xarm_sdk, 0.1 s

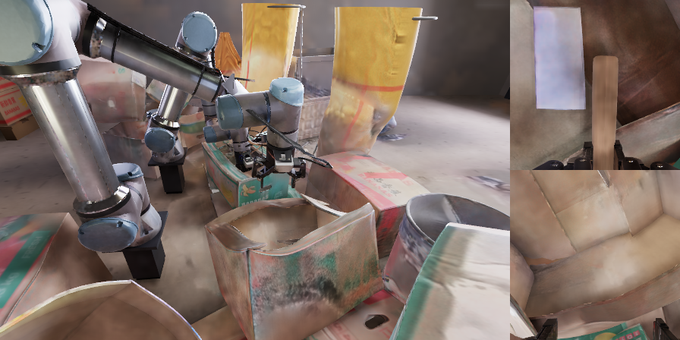R 448 -260 361, 1 20 -98, -100 9 1, 88. L 376 117 105, 10 -22 -97, 97 -19 14, 21. Camera 328 -871 803, 7 85 -53, 100 -9 0
right.set_servo_cartesian([448.5, -260.0, 360.5, 179.5, 11.3, -95.0])
right.set_gripper_position(850)
left.set_servo_cartesian([375.6, 117.1, 105.0, 171.7, 11.1, 77.3])
left.set_gripper_position(200)

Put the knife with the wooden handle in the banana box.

right.set_servo_cartesian([448.6, -260.0, 360.4, 179.5, 11.3, -95.2])
left.set_servo_cartesian([373.8, 116.0, 104.1, 171.7, 11.2, 77.0])
left.set_gripper_position(101)
